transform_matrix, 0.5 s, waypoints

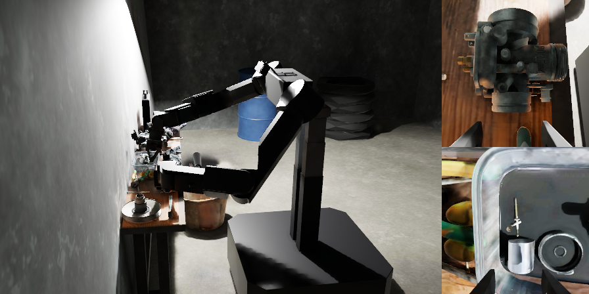R 649 -205 61, 21 14 -97, -1 -99 -15, 32. L 590 72 50, 1 -70 -71, -100 -1 0, 42. Base. Camera 621 1688 796, -14 -93 -34, -99 15 0
right matrix: 0.977 -0.010 0.214 0.649 -0.042 -0.989 0.144 -0.205 0.210 -0.149 -0.966 0.061; gripper: 0.032
left matrix: 0.011 -1.000 0.007 0.590 -0.710 -0.013 -0.704 0.072 0.704 0.003 -0.710 0.050; gripper: 0.042
base: 0.000 0.000 0.000

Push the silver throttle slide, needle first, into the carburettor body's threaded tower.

right matrix: 0.978 -0.012 0.210 0.649 -0.042 -0.989 0.140 -0.205 0.206 -0.145 -0.968 0.057; gripper: 0.033
left matrix: 0.012 -1.000 0.007 0.590 -0.711 -0.014 -0.703 0.072 0.703 0.003 -0.711 0.050
